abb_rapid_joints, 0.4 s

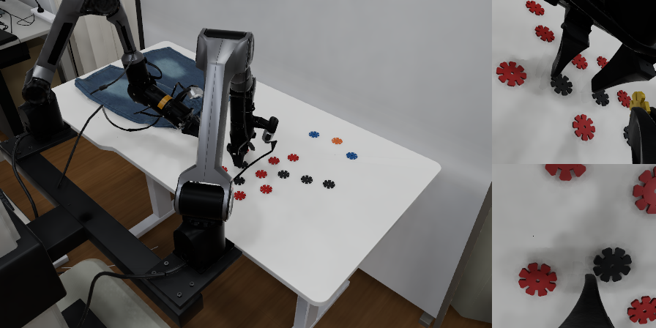R joints 31 127 -73 0 40 93, 317 -97 37, -3 0 -100, -87 -49 2, 50. L joints -31 126 -39 46 -59 -38, 263 -24 96, 22 -88 -42, -72 -44 53, 2. Camera -344 -717 794, 56 51 -66, 67 -74 0
T_ROB_R: MoveAbsJ [31.2,126.8,-73.3,0.3,39.8,93.4], vmax, fine, tool0;
T_ROB_R: g_MoveTo 49.7;
T_ROB_L: MoveAbsJ [-31.5,126.0,-38.7,46.0,-59.4,-38.5], vmax, fine, tool0;
T_ROB_L: g_MoveTo 1.7;

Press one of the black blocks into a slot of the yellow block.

T_ROB_R: MoveAbsJ [31.1,127.1,-73.8,-0.7,39.5,94.2], vmax, fine, tool0;
T_ROB_R: g_MoveTo 49.9;
T_ROB_L: MoveAbsJ [-31.1,125.3,-38.0,46.6,-60.8,-38.4], vmax, fine, tool0;
T_ROB_L: g_MoveTo 0.0;
